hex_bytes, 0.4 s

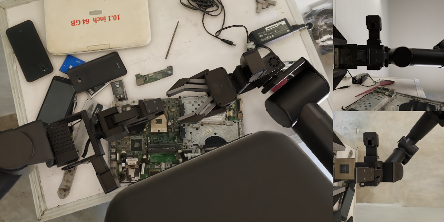R 22 623 135, -93 0 -37, -37 0 93, 54. L -21 622 130, 93 0 37, 0 100 -1, 37. Camera 758, 0 98 19, 100 0 0

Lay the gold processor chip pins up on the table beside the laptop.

80780A8AA8008008007DF7FC8037FE800800800B8D
